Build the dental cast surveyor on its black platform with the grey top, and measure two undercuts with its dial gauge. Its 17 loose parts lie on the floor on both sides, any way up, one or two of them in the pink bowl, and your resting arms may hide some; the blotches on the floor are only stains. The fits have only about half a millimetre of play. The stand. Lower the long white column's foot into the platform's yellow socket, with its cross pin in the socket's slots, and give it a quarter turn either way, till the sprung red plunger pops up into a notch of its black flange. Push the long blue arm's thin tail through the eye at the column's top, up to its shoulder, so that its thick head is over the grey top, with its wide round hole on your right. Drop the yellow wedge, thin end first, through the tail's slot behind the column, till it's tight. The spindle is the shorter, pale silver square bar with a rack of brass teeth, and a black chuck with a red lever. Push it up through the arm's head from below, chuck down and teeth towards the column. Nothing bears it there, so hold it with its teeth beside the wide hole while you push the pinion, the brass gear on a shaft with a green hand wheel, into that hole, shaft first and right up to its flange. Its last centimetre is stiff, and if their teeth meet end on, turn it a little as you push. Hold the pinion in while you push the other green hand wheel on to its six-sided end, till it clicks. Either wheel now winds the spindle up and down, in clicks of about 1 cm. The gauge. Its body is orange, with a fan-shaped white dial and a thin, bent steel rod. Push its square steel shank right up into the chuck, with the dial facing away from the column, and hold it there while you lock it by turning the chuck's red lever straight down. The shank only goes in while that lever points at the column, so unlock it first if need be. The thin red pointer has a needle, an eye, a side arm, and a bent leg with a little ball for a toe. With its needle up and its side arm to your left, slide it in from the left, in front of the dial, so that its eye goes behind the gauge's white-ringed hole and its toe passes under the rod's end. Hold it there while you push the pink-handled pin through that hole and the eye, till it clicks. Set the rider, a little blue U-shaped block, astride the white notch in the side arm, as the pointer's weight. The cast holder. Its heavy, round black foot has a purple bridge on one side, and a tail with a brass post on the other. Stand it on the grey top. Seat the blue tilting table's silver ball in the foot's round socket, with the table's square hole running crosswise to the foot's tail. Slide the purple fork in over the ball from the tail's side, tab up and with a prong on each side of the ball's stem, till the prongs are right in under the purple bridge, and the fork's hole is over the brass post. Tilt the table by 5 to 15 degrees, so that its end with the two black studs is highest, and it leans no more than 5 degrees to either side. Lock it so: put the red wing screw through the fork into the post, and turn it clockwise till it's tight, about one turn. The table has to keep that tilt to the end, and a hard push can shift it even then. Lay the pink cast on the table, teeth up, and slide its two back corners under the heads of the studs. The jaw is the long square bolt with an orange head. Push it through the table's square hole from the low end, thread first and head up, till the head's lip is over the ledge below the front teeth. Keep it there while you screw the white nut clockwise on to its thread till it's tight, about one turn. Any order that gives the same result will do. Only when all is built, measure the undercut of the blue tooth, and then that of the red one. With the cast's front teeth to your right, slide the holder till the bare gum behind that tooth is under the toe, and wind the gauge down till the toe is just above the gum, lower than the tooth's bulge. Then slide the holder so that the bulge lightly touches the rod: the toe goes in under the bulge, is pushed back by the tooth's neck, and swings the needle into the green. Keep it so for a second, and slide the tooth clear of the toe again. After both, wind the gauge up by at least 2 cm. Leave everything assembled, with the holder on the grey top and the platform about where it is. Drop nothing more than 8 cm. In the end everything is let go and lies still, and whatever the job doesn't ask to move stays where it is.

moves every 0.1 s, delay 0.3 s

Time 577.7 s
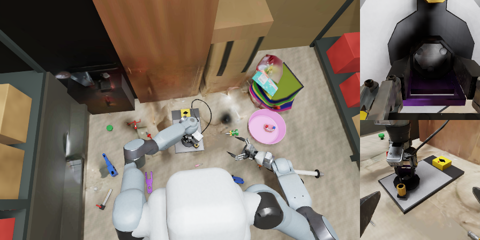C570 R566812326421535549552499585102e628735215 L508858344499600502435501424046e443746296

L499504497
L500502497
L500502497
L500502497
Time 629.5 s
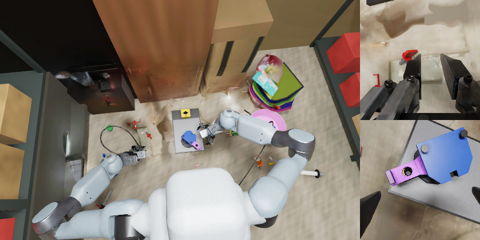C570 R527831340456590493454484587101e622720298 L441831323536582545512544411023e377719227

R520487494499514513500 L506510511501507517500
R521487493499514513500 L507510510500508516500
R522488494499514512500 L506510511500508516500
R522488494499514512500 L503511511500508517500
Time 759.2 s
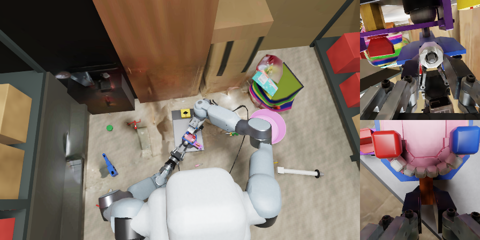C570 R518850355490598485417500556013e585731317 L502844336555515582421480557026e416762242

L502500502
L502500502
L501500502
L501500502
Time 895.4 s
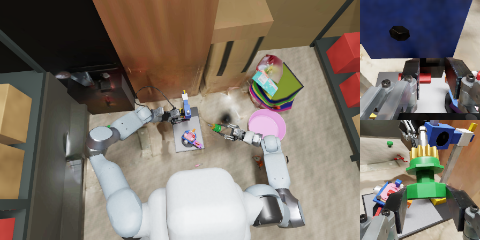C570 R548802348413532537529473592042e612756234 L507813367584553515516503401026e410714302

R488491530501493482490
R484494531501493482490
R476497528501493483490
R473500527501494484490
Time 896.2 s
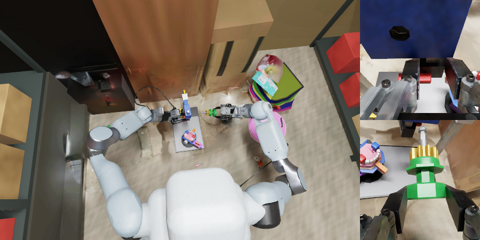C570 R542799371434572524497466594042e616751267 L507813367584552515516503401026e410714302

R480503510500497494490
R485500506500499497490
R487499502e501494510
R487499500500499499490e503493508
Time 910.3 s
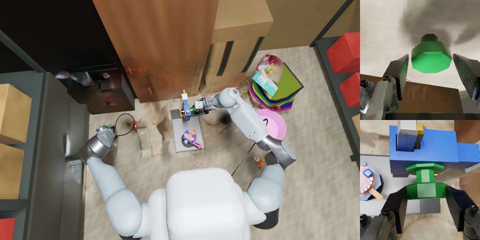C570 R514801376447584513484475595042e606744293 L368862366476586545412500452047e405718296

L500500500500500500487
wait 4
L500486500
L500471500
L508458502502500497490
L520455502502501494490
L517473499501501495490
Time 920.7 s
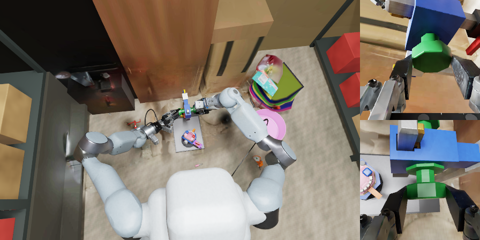C570 R515801376447584514485475595042e606744293 L494801373577513562505597474042e403712297

R507501504 L498501500
R507501504 L497501500
R507501503 L498501500
R507501503 L498500500
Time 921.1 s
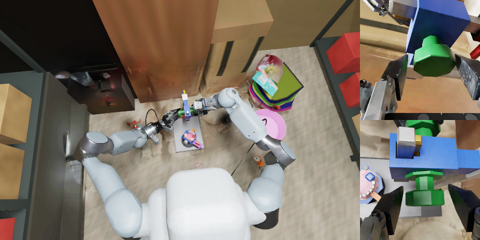C570 R513801375446583512484475596054e606744293 L495801372577513562504597474053e403712297

R506501503 L497500500
R506501503 L497500500
R511493502 L489499494
R516484500 L481497487
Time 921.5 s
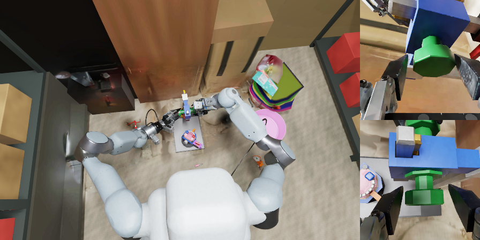C570 R513801375447584512484475596054e606744293 L495801372577513562504597474053e403712297

R524482498500503499500 L473494481498498499500
R529485495499505499500 L473490477496498498500
R530490492498505498500e524486491 L475489477496498498500
R530501489496506497500e523486490 L477485477495497497500
R531511487495507496500 L479483475493496496500
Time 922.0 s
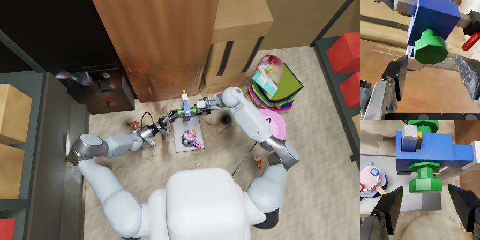C570 R518796373447584513485476596054e610742292 L488800367576514563505596472053e397709293

R532517484494507496500 L479482474491495495500
R523512490496505497500 L487487482494497496500
R523510492497506497500 L487487483495497496500
R527511488496507497500 L482484479493495496500
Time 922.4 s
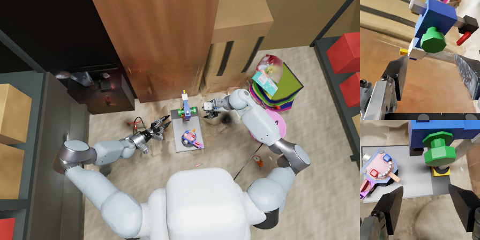C570 R529797368451587511492483598054e618738287 L478795357574516565511593464053e388702285

R534516485494508497500e519489484 L476483474492494495500
R524510491496506498500e514490491 L487487482495497496500
R525512491496506496500 L486488483494497496500
R527514486495507496500 L481484479492496495500
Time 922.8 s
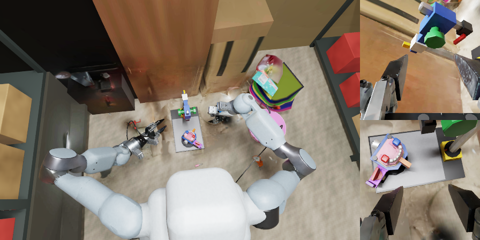C570 R537801362455589509500490600054e622737282 L472789349571519568518588457053e381696275

R534516484494508496500 L476484475491494494500
R523510491497505497500 L487488484494496496500
R524510492497506497500 L488490485494497495500
R529512487495508497500 L484488482492496493500
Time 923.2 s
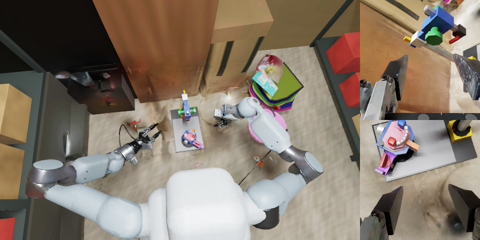C570 R546806357459591506509497600054e627734278 L465784341569522569526582449053e375691263

R536516484494509496500 L478489478491495493500
R523510492497505497500 L488491487495497496500
R523510491497505497500 L488492489495497495500
R530512488495508496500 L485491483493496493500
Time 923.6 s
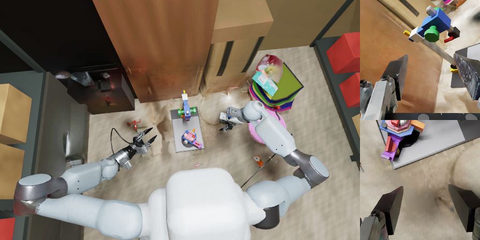C570 R555811351462592503517504598054e631732273 L459780333567524570535573441053e371687249

R537516484494509495500 L479492480491495492500
R524510492497505497500 L489493489495497495500
R524510491497505497500 L489494491496497495500
R529512488495508497500 L487495486493497492500
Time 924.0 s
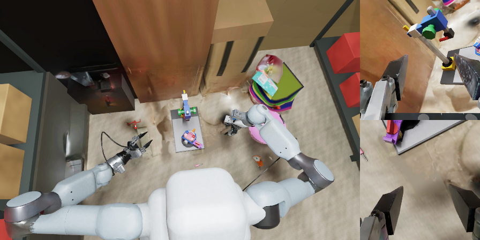C570 R564815346465594500526509596054e633730269 L453777326566526570543563436053e370686234

R537516484494509496500 L482496483492495491500
R525510492497505497500 L488496492496497496500
R525510491496506496500 L490500492496497495500
R530512487495508496500e509485496 L489502490494497491500
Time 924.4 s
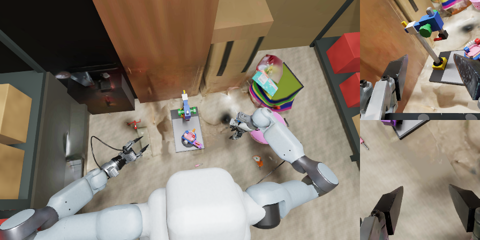C570 R572820340468595497534515593054e636728265 L449775320566527570551552432053e371686220

R538517483494508495500 L485507485492496491500
R538517482493508495500 L485510487492496491500
R536515484494509495500e511472506 L487511488493496490500
R539515484494508494500e509475506 L488513488493497490500
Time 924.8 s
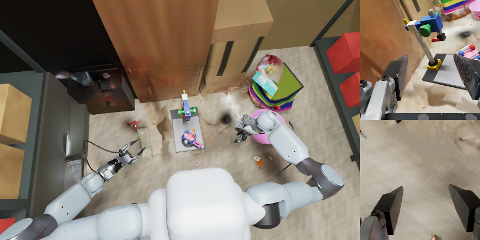C570 R581825335470595493543520588054e639724264 L445775316566526570559541430053e372687214

R527510490496504495500 L492510491495498494500
R525510491496505496500 L493511499498497494500e510531473
R530511488495507496500 L494518498497497490500e514544470
R540515484494508495500 L491525498496495488500
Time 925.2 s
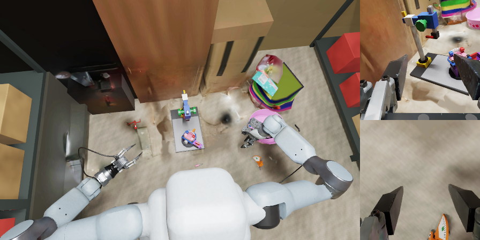C570 R592831328474596487553525581054e642715265 L441779311567524570566525429053e373689212

R538515484494508495500 L494529502497496489500
R536515483494509495500 L496535503498496489500e524558484
R537515483494509495500 L497538503498495488500e531563484
R528508490497505496500 L497524504498496493500
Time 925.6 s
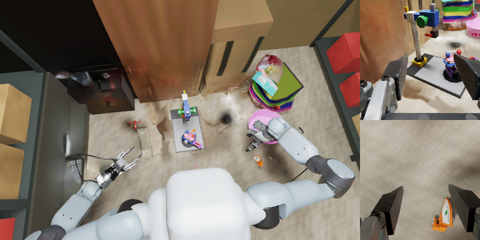C570 R601835323476595482560529574054e643713266 L439786310567518572571511431053e378704203

R526509490497505497500 L497509504
R530512485495507497500 L498500503e514514488
R534515482494508496500 L500500501e519518483
R523510488496505497500 L498500502
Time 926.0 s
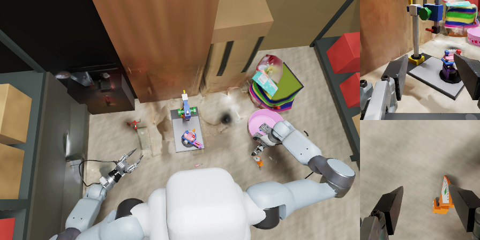C570 R611840317478595478568531566054e643712266 L438797310566512574575500433053e387722198

R519507491496504497500 L498500502
R518507491496504497500 L500500500e515513489
R519507493497504497500 Le520517486
R517505494498503498500 L499499502
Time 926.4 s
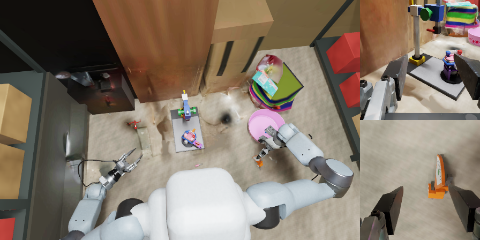C570 R620845312479594474574533558054e643713266 L438797310566512574575501433053e391726194

R514503495499503498500
R512503496499502498500 Le517514491
R511503495498502499500 Le523519489
R511503496498502499500 L498498503
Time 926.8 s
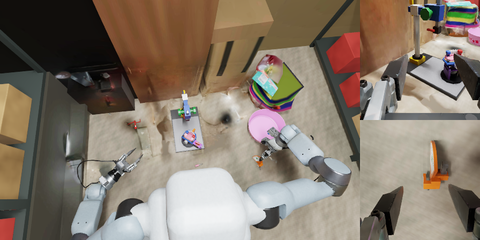C570 R625847309479593471578534553054e642714267 L437797310566512574575501434053e396730190

R512503497499502498500 L498498503
R511502498e500495505 Le514511495
R508501498e501495505 Le514511495
R509499499 L499499503
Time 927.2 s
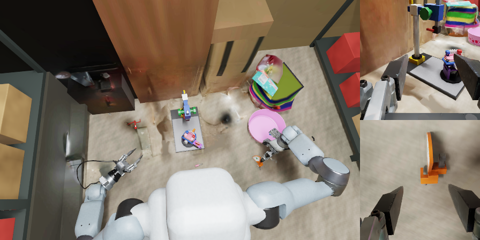C570 R627849307479593469579534550054e642715268 L438797310566512574575500433053e401734188

R508498501 L499499502
R507499501
R507499501
R505499501
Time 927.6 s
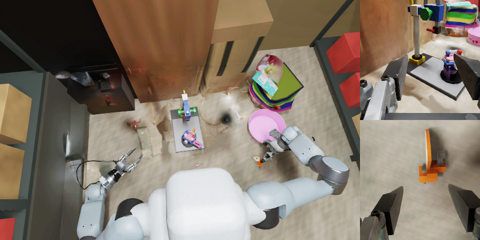C570 R628849307479593469580534550054e641714269 L438797310566512574575501433053e404736187

R505499501
R505499501
R504499500
R503499500
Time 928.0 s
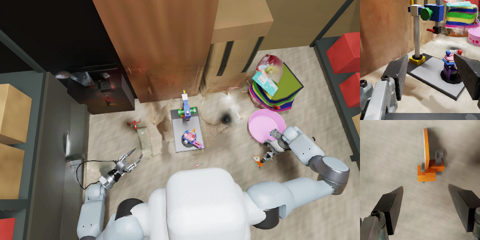C570 R628849307480593469580534550054e642714269 L438797310566512574575501434053e404736187

R502499500
hold
hold
R502500500
